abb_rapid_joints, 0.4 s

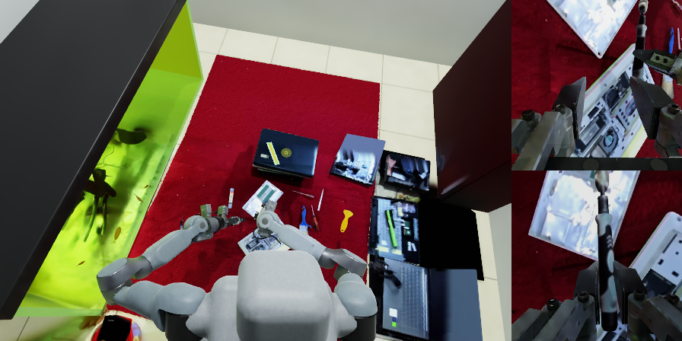R joints -37 74 -33 83 99 -11 66, 448 0 82, 35 6 -94, -29 -94 -17, 13. L joints 40 -38 33 -90 -105 24 -7, 417 104 126, 31 -60 -73, 0 -77 63, 38. Camera 1 50 1538, 44 -1 -90, 0 -100 1
T_ROB_R: MoveAbsJ [-36.7,73.5,-33.4,82.5,98.8,-10.8,66.3], vmax, fine, tool0;
T_ROB_R: g_MoveTo 13.0;
T_ROB_L: MoveAbsJ [40.3,-37.8,33.5,-90.3,-104.9,23.7,-7.4], vmax, fine, tool0;
T_ROB_L: g_MoveTo 37.9;

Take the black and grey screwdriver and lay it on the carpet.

T_ROB_R: MoveAbsJ [-46.2,59.3,-33.4,92.1,95.1,-9.3,32.0], vmax, fine, tool0;
T_ROB_R: g_MoveTo 0.0;
T_ROB_L: MoveAbsJ [38.9,-39.1,35.9,-89.1,-105.8,22.0,-5.6], vmax, fine, tool0;
T_ROB_L: g_MoveTo 39.1;
